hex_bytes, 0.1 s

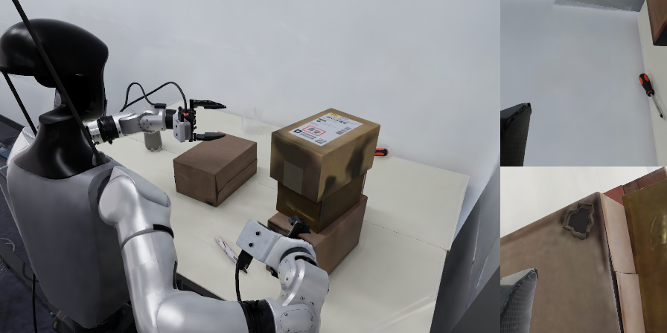R 62 436 490, -9 36 93, 48 -80 36, 65. L -70 359 822, 100 6 2, -6 99 -9, 66. Camera 595, 0 51 86, 100 -1 0

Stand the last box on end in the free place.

83A8018428098157F832A7B180F7C27F77C6802326
